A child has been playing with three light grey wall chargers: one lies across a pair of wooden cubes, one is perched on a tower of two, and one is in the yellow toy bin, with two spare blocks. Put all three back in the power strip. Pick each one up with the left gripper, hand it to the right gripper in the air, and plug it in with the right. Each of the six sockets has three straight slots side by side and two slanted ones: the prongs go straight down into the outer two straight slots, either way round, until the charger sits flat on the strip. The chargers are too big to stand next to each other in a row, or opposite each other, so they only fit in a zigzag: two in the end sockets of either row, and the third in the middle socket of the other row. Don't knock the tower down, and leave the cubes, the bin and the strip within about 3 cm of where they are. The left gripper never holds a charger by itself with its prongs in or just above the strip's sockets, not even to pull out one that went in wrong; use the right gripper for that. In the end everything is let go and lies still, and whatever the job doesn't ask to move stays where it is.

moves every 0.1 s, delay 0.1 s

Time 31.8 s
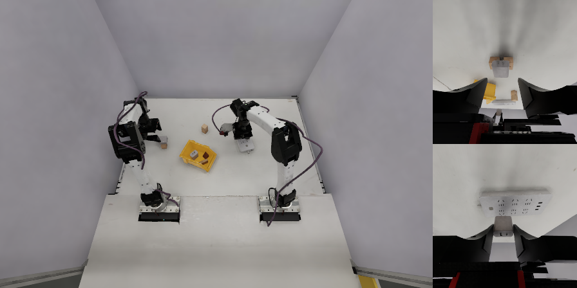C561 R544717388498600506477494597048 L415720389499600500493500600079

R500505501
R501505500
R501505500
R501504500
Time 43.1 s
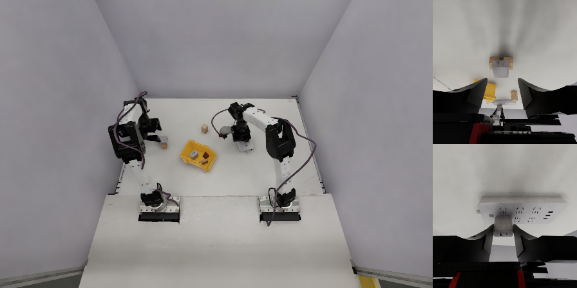C561 R545726389503600499478502598048 L415720389499600500493500600079

R501496496
R501496496
R501496496
R501496497
R500496497
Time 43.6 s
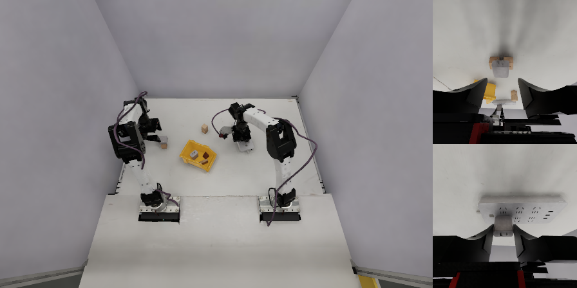C561 R545726389502600500478500598048 L415720389499600500493500600079

R500496497
R500496497
R500496497
R500497498
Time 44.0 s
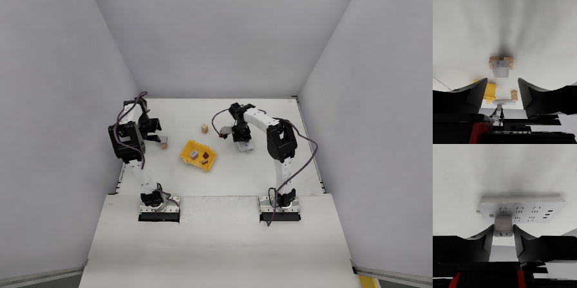C561 R545725389502600501479499598048 L415720389499600500493500600079

R501499498
R501501498
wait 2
R500502500 L498503497501500499500
R499504501499498499490 L496505494
R500505501499498501490 L496514494
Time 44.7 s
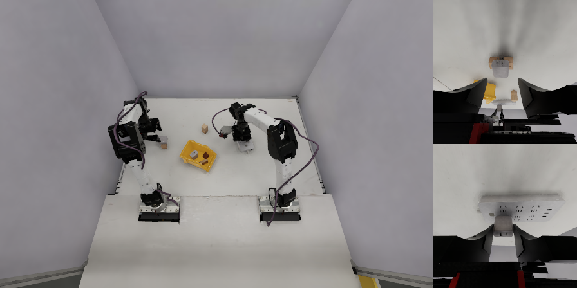C561 R545725388501600501479499598048 L415720390499600500493500600079

R500507501498498503490 L496519493
R500507501498498503490 L497515495
R501508501498498503490 L498515498
R501508500498498503490 L499515499
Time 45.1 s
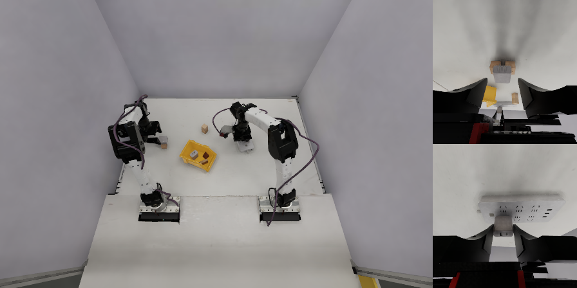C561 R545725389499600500479500598048 L415724388500600500493500600079

R501508500498498503490 L499516498
R501507500499498503490 L499516497
R500506500499498502490 L499513496
R500506500499498502490 L499514496
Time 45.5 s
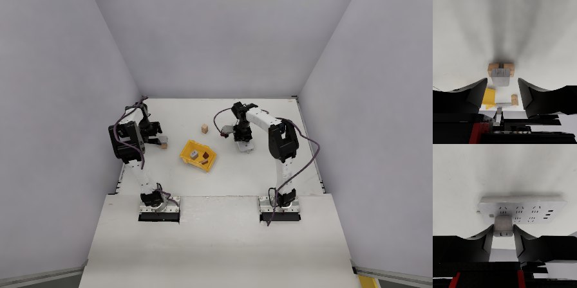C561 R545727388496600499479500598048 L414727389499600502493498600079

R500505501499498503490 L500516495
R501505501499498504490 L500518494
R501506501499498503490 L500516494
R501507501499498504490 L500512494
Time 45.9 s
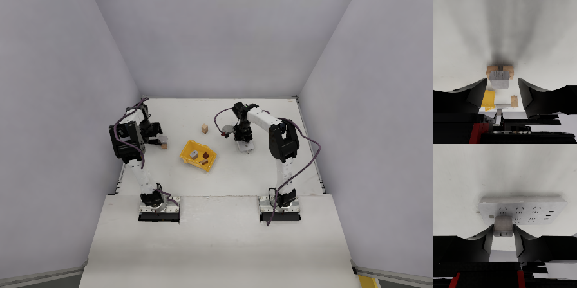C561 R546727389494600498479500598048 L414729389499600502493497600079

R502507501499497504490 L500509495
R501507501499497504490 L500508494
R501507501499498502490 L500508493
R500507501 L500508493
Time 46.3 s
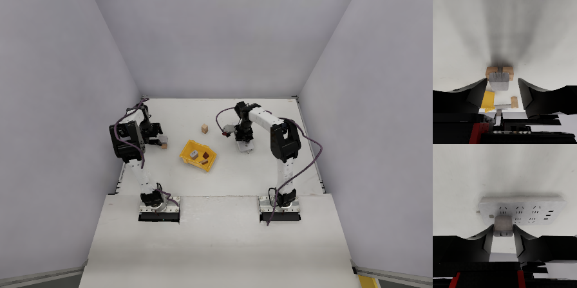C561 R546727389490599498479500598048 L414730389499600503493497600079

R500507501 L500507493
R500507501 L499504496
R500507501 L500502498
R500507501
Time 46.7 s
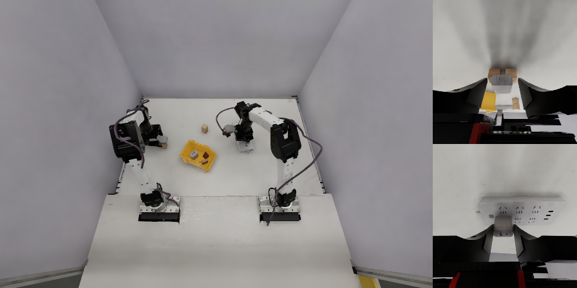C561 R546727389490599497479500598048 L414732388500600501493499600079

R500507501
R500507501
R500506500
R500506500
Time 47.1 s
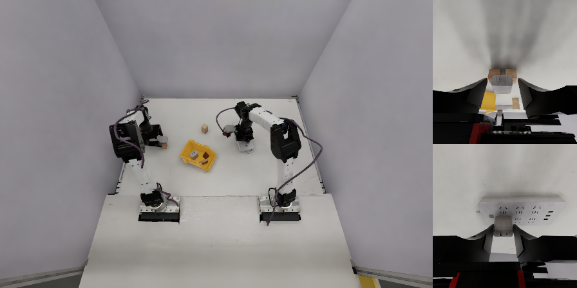C561 R546727389490599497478500598048 L414732388500600501494499600079

R500507501
R500506501
R500504501500500500516
R500502500500500500516
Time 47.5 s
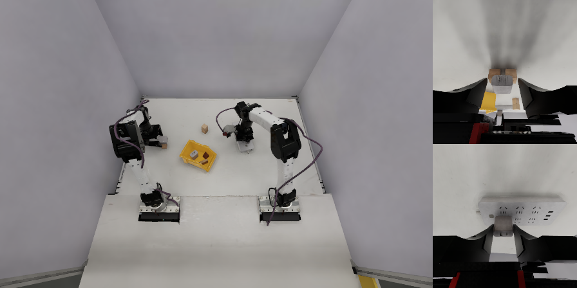C561 R546727389490599497478500597048 L414732388500600501494499600079

R500502501500500500516 L500500500501500500460
R499499502 L500500500501500500460
R499497504 L500499500501500500460
R499497504 L500498501500500500460
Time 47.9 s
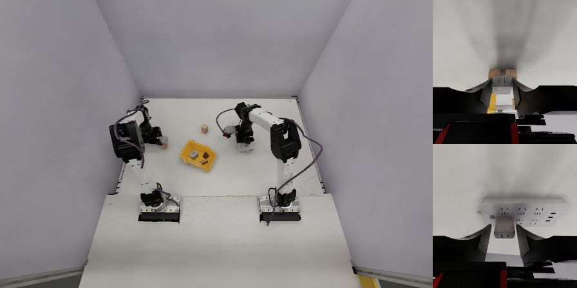C561 R546728388490599496477501597063 L414733388500600501493499600048

R499497504 L499498500500500500460
R499497503 L500498500500500500460
R499488503 L500490500
R499478503 L500481500
R492465505500501504500 L507467501501500498490
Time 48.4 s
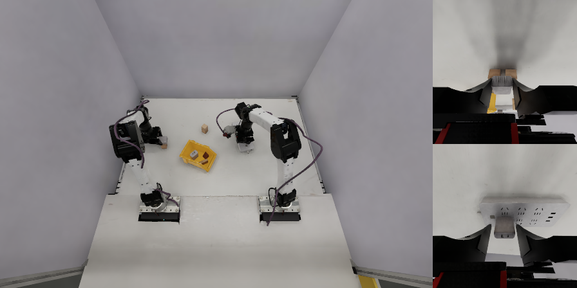C561 R546728388490599496477501597063 L414733388500600501493499600048

R485453506500501507500 L515453503502500495490
R475457505499502512507 L526448508504500491490
R469468501496502516507 L536448510505500488490
R467481497494502516505 L542455508504500487490
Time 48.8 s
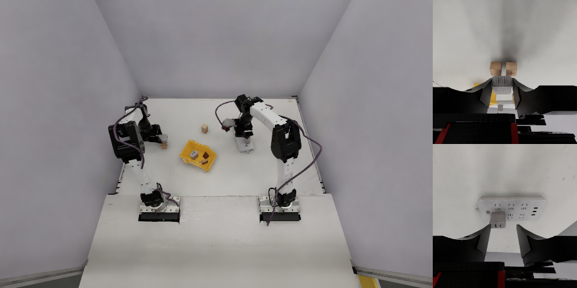C561 R542717392482598499477496597067 L417725388504600500494500600048

R463485497493502518500 L548463507503500484490
R460488499493503519500 L550467508504499483490
R460488500494503519500 L548468509504498483490
R457486501494503519500 L550469511505497482490
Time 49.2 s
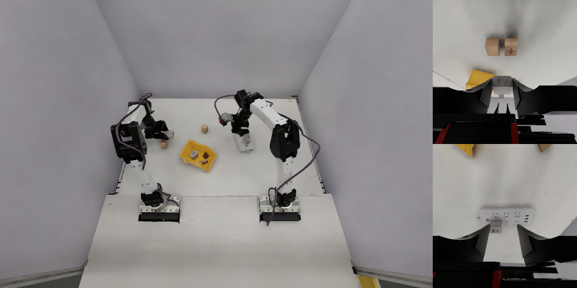C561 R533713393466594496479496598070 L429719389518598501495500600048

R455484503495502520500 L552468513506497481490
R455483505496502520500 L550469513506497482490
R454483504496502521500 L552469514507498481490
R451482505496502522500 L553469516508498480490
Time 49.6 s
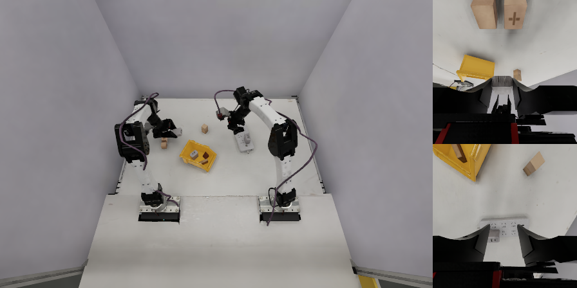C561 R523710394449586494482497598070 L443716391534594501494501600048

R450481506497501522500 L552470516508498480490
R447480507497501523500 L553473515507497480490
R446479507497501524500 L555476513506497479490
R449479507497501523500 L552479511505498479490
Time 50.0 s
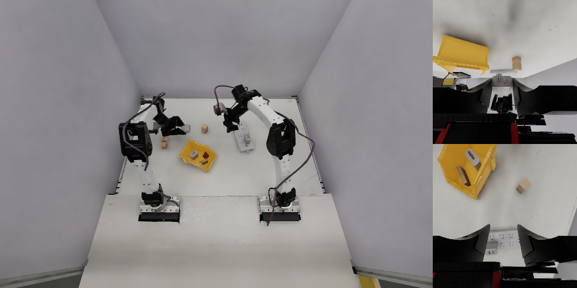C561 R514707396436577493485497599070 L454713394546589505493498600048

R452479507498501522500 L549481512506498480490
R456479507499501520500 L543482512506498482490
R460480506499500518500 L538485511505498484490
R464484504499500515500 L533485510504499485490
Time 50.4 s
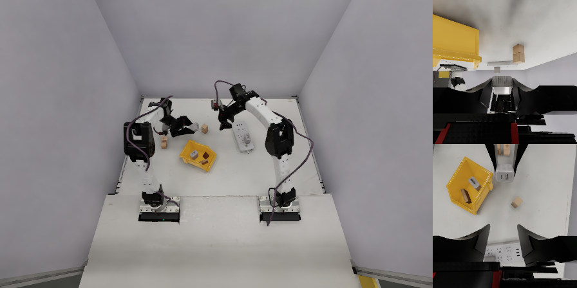C561 R504704398424565493488496599070 L466712395557582508492496600048

R469488502498499513500 L529485510504499486490
R475492500498499510500 L522487508503499489490
R478494499498499508500 L520490506502499490490
R480495498498499507500 L519491504502500491490
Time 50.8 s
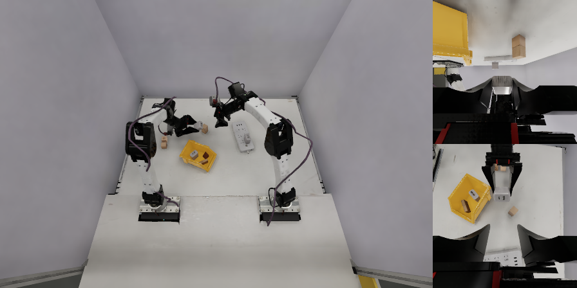C561 R498701400418557494489495599070 L472711397563577510490495599048

R480497498498499507500 L520492503502500491490
R480498497498498507500 L521492503501501491490
R480499497497498507500 L521492503501501491490
R482500496497498506500 L518491504501501491490
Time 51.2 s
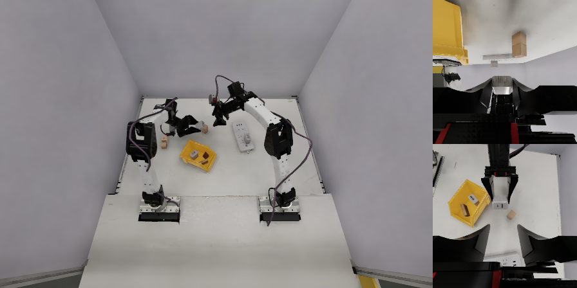C561 R496699401416553495490494599070 L475711397565575511489494599048

R484501495497498505500 L515493503501501492490
R486501495498498504500 L512495502500501493490
R488502494498498503500 L511496500500501494490
R489502494498498502500 L511496500499501494490
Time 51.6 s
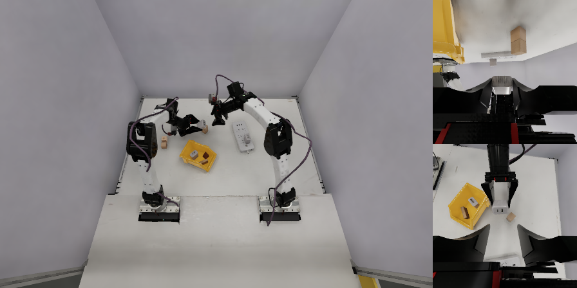C561 R494699401414551495491494599070 L476710398567573513489493599048

R489502494498498502500 L510496500499501495490
R490502495498498502500 L509496500499501495490
R494502497 L506496500500501497490
R498502499 L503496501
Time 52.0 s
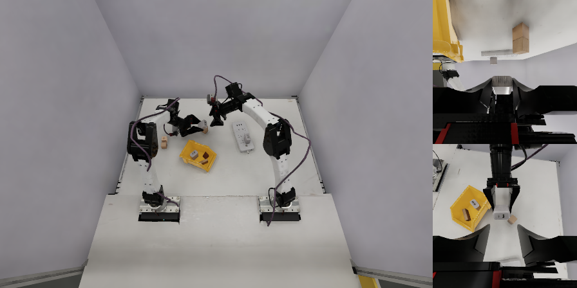C561 R491699400413549492489496599070 L478710398570570511490495599048

L501497501
L500498501
hold
R501499501
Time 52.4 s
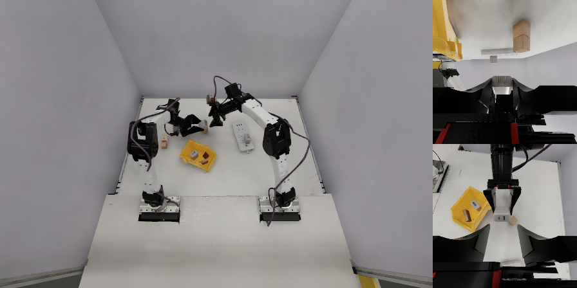C561 R491700400413549492489496599070 L479710398571570511490495599048

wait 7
R501500500500500504521
R501500499499500508521
R500502497499499513514
R499494498500499518500
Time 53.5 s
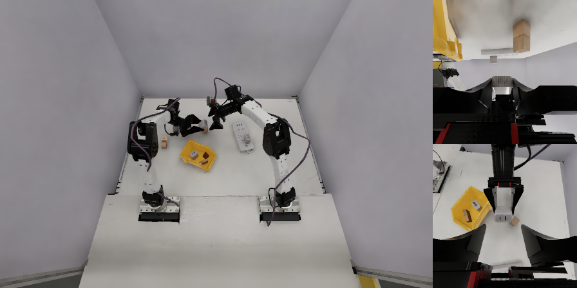C561 R491704398412547489488500599090 L479710398571570511490495599048

R493482502504500517500
R487471505507500515500
R486462506510500512500
R485464504509499510500
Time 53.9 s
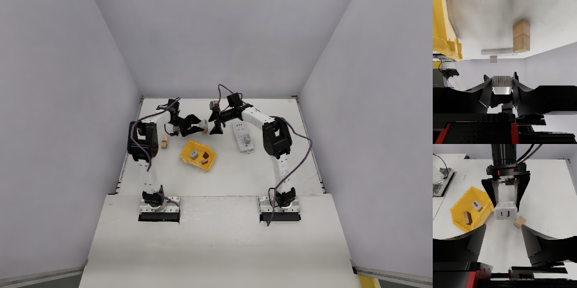C561 R490710397408538488489504599090 L479710398571570511490495599048

R487471500507499507500
R486475498506499505500
R486479496505499504500
R486481496505499503500
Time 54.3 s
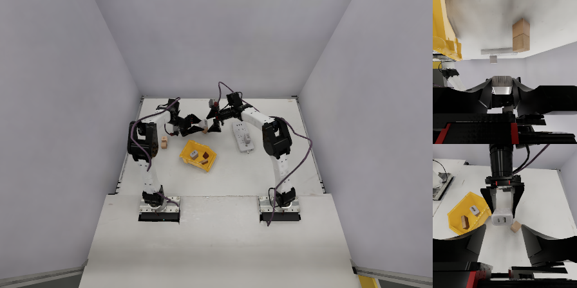C561 R487708399407534490489500599090 L479710398571570511490494599048

R487483498504500503500
R488485499504500502500
R491486501504501502500
R494487502504501502500
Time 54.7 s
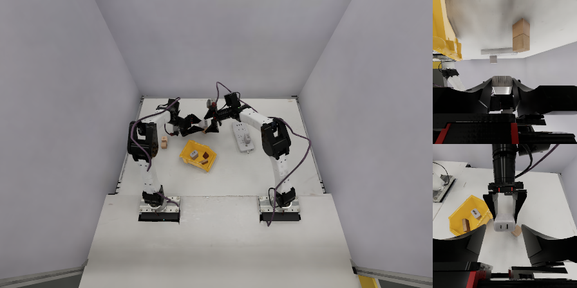C561 R484707397406533488488500599090 L479710398571570511490494599048

R496487503505501501500
R497488503505501501500
R497489502504501501500
R497489503504501501500
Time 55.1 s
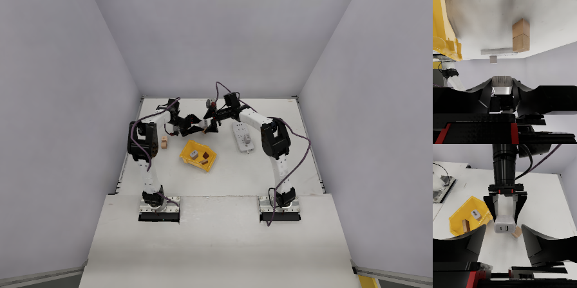C561 R483706397406532489488500599090 L479710398571570511490494599048

R497489502504501501500
R498490502504501501500
R499490502503501500500
R500491502
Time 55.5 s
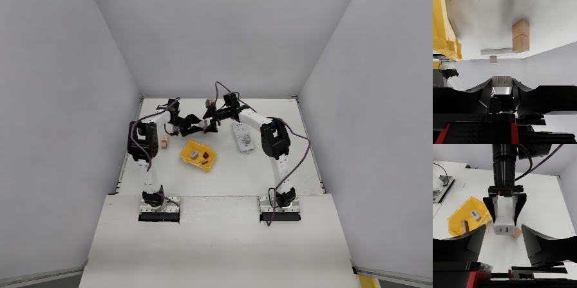C561 R483706398406532489488498599090 L479710398571570511490494599048

R501492501
R501492500
R500494500
R500497500
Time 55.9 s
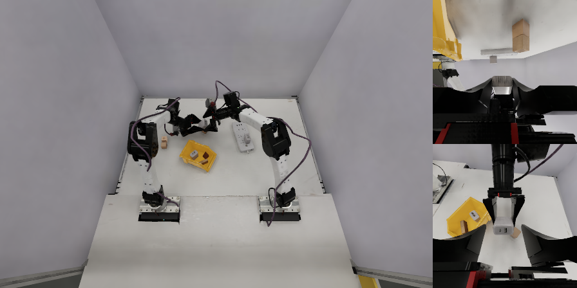C561 R483704398406532491489496599090 L479710398571570511490494599048

hold
hold
hold
hold
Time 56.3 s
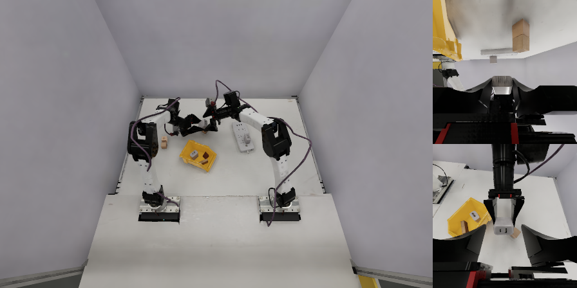C561 R483703398406532491489496599090 L479710398571570511490494599048

hold
hold
R500503500
R500503500
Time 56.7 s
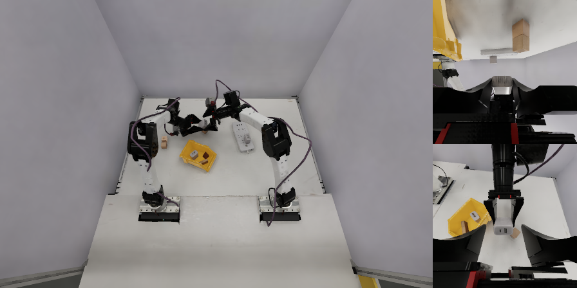C561 R483703398406532491489496599090 L479710398571570511490494599048

R500503500500500500460
R500503500500500500460
R500503500500500500460
R500503500500500500460
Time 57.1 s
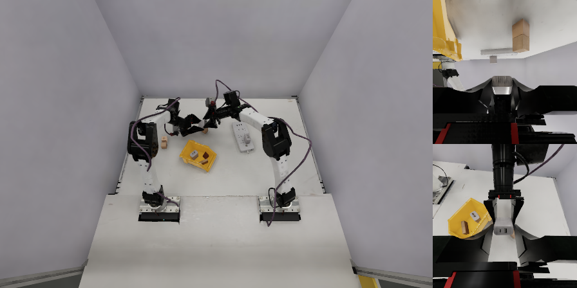C561 R483703398406532491489496599050 L479710398571570511490494599048

R500503500500500500460
R500503500500500500460
R500502500500500500460
R500502500
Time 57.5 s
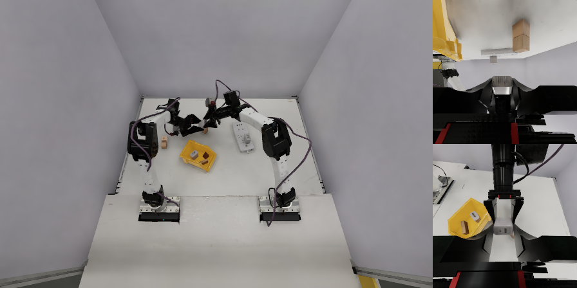C561 R483703398406532491489496599048 L479710398571570511490494599048

R500502500
R500502500
R500502500
R500502500
R500502500
R500502500
R500502500
R500502500
R500502500
R500502500
R500502500
hold
L500499500500500499516
L500499500500500499516
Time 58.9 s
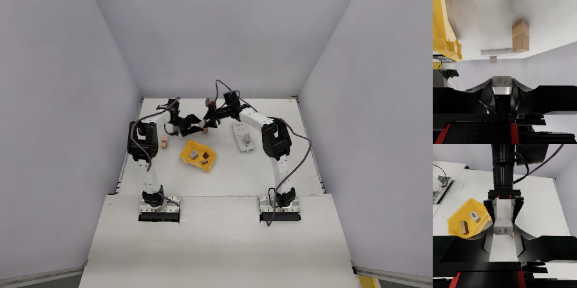C561 R483703398406532491489496599048 L479710398570570512490494599048

L500499500500500499516
hold
hold
hold
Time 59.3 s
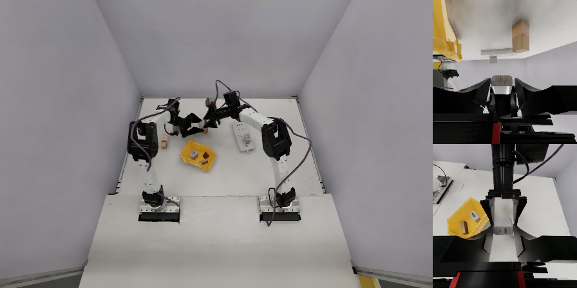C561 R483703398406532491489496599048 L479710398571570512490494599063

hold
R508498500 L494493499
R516495501 L487487498
R531494503500499496490 L479480496501502501500
R543492504501499493490 L473475494502504502500
R542488505501499493490 L475479493502504502500
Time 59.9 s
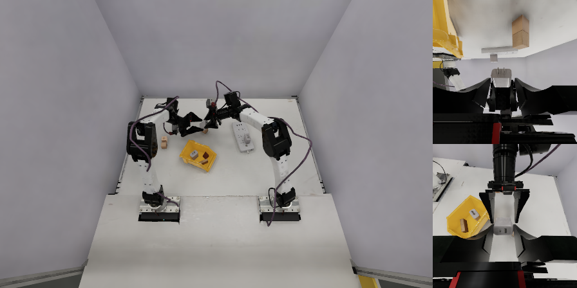C561 R486706398407535490488496599048 L477706398571570512491493599063

R544482508504499490490 L483490488503509503500
R544480507506498487490 L492500484504514505500
R539483504505498487490 L496505485504514505500
R545491504504498484490 L496508486506516506486
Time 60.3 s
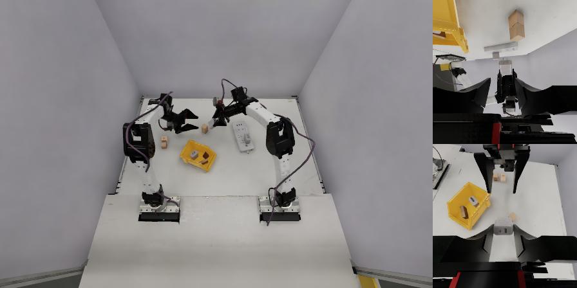C561 R497703402411544492488493599048 L472700397570570511498487599063

R551501503502499481490 L495514486506517508486
R547504503501499482490 L495516487504516508490
R550507503500499481490 L495519488505517509500
R553509502500499479490 L495524486504518510500
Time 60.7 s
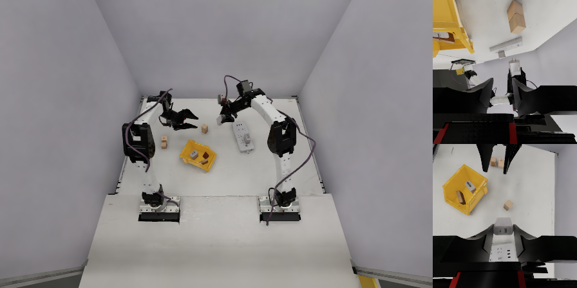C561 R509701405418557495485488598048 L471697394570571508512477596049

R548507501500499481490 L496526486503516510500
R551505501500500480490 L496525486503518511500
R553504501501500480490 L496524486504519512500
R547503501500500482490 L496523488504517511500
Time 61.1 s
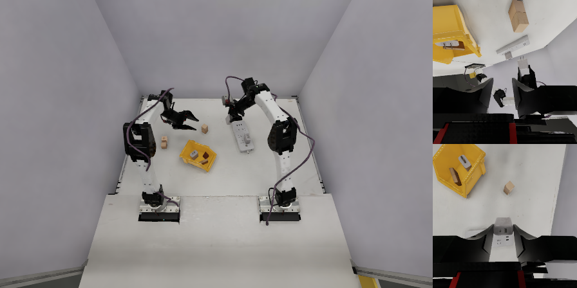C561 R521702408429570497482487598048 L471698392567574504528470591049

R550507501500500481490 L495524486504518511500
R552510503500500479490 L494525484505520512500
R543509500499500482490 L494523488503516511500
R534521499498500483490 L494523488504518511500
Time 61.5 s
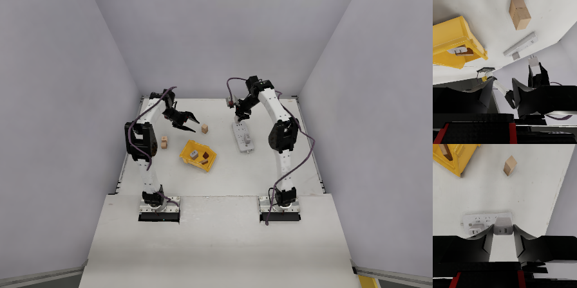C561 R533704410442581500480486597048 L471698389562578501544464583049

R526532496497501484490 L494523487505519512500
R519530495497501487490 L494523489503516511500
R514531495497501489490 L494523487505518512500
R509522500499501491490 L493522487506520512500
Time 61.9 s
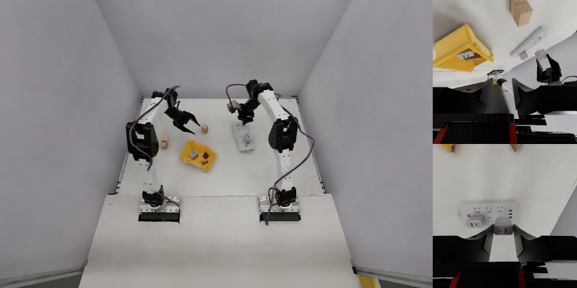C561 R540712410454589498479492597048 L471699386557582498557461572049

R505514500500501494490 L492522486508523513500
R503508498499501496490 L492520485509525514500
R503506496498501497490 L492519485510525514500
R504503495497501498490 L491517485511525515500
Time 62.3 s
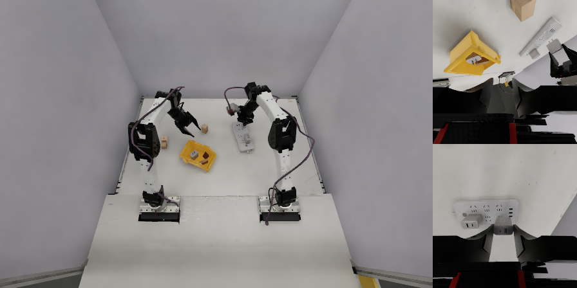C561 R541716411458591499478490597048 L471702383551586495573460555049

R503502494497501498490 L490514486512525514500
R503502494497501498490 L489512485512525514500
R503502494497501499490 L488510485512526514500
R503502494497501499490 L488512483512525515500
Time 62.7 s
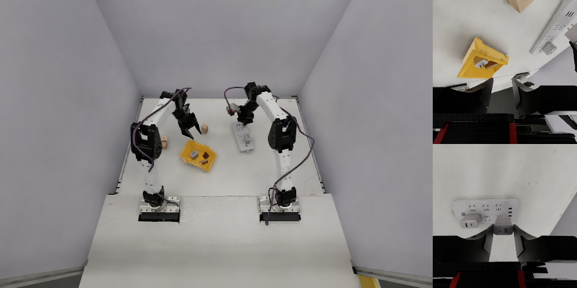C561 R541716411459591500478490597048 L471704380542591496586461532049

R502502494497501499490 L488514483512525515500
R502502494497501499490 L487515483512525515500
R501502495 L487514487513525514500
R501501497 L487513490514525514500
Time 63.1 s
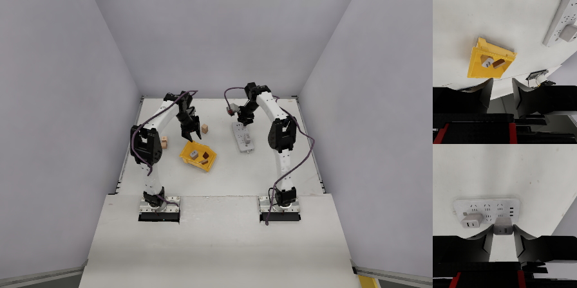C561 R542716410460591499479492597048 L471704373532595497595468504049

L488513491514525514500
L488513492514525514500
L488513492515525514500
L488513493515525514500
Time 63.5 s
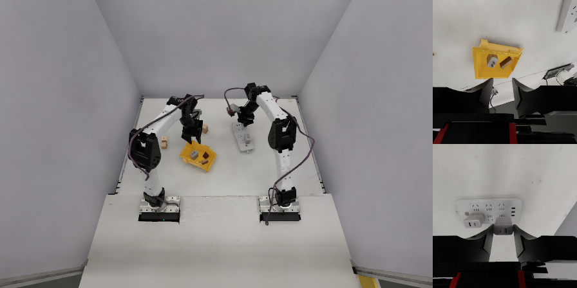C561 R542716409460592498479493598048 L470705370526597502595475481049

L488513494515525514500
L489512496515524514500
L489512497515524514500
L489512497516524514500
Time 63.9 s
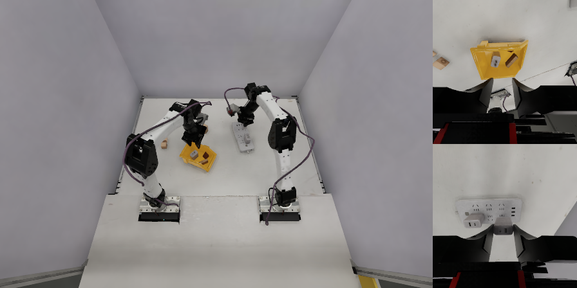C561 R542716409460592498479493598048 L470706366520598508589486456049

L490513498515523514500
L490514498515521513500
L491515503512515511500
L490517506508509509500
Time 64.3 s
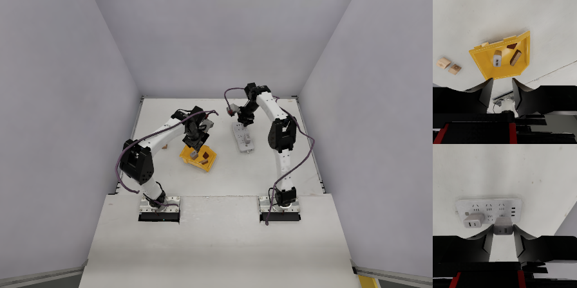C561 R542716409460592498479493598048 L469707362516597516577498436049

L491517510506504507500
L492518509505502506500
L492520507503501506500
L492518506503500506500
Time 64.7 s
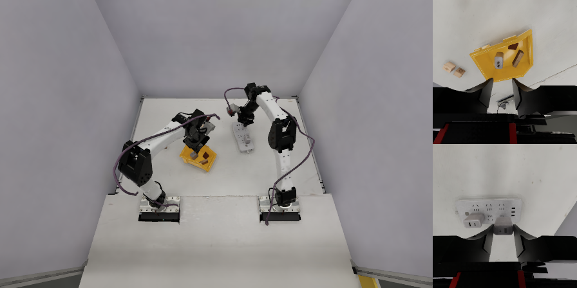C561 R542716409460592498479493598048 L469710362515597519573502432049

L492515506503500506500
L492514505502500506500
L491513504502500506500
L491512504502500506500
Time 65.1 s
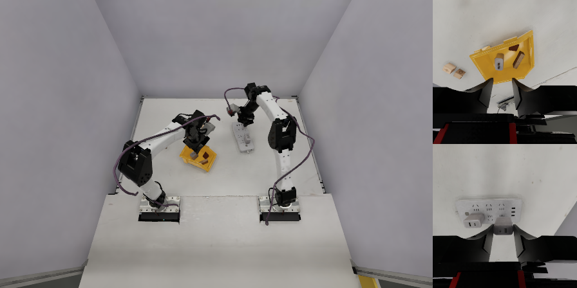C561 R542716409460592498479493598048 L469711363515597520573503432049

L491512503501500506500
L492510503501500505500
L495507503501500504500
L497506502
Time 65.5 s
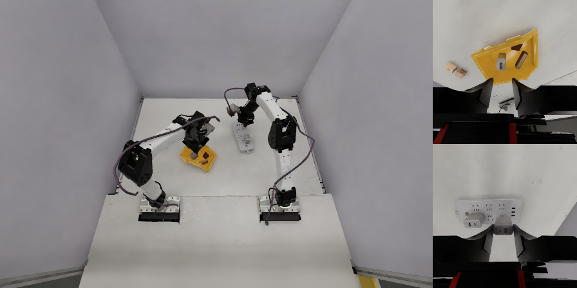C561 R542716409460592498479493598048 L468712364512597522573506432049

L499505500
L500504499
L500502498
hold
